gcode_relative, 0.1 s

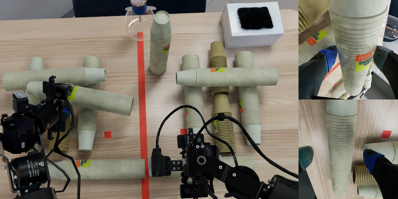R 187 -112 76, 3 0 -100, 100 -2 3, 71. L 377 181 112, 63 -30 -72, 69 -21 69, 51. Camera 131 -12 818, 31 -2 -95, -5 -100 0

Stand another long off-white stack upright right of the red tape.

T1 G91 G1 X0.2 Y0.7 Z-4.2 A0.0 B0.0 C0.0 S70.9
T2 G91 G1 X1.0 Y-1.1 Z2.5 A0.9 B-0.5 C-1.3 S40.1
